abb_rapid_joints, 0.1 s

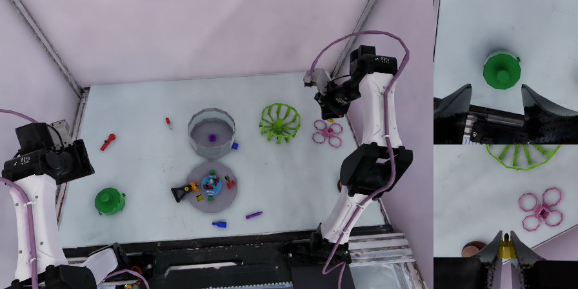R joints -14 113 120 -87 -24 -71, 389 -367 220, 26 35 -90, 85 -53 4, 4. L joints 19 69 70 -61 2 4, 248 390 213, 49 12 -86, 25 -97 1, 55. Camera -91 5 923, 49 -2 -87, -7 -100 -1
T_ROB_R: MoveAbsJ [-13.7,112.7,119.8,-86.9,-24.1,-70.8], vmax, fine, tool0;
T_ROB_R: g_MoveTo 4.2;
T_ROB_L: MoveAbsJ [18.9,68.9,70.4,-61.4,2.0,4.2], vmax, fine, tool0;
T_ROB_L: g_MoveTo 54.8;

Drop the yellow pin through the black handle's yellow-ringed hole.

T_ROB_R: MoveAbsJ [-13.2,109.0,122.6,-88.9,-28.0,-59.6], vmax, fine, tool0;
T_ROB_R: g_MoveTo 0.0;
T_ROB_L: g_MoveTo 55.5;
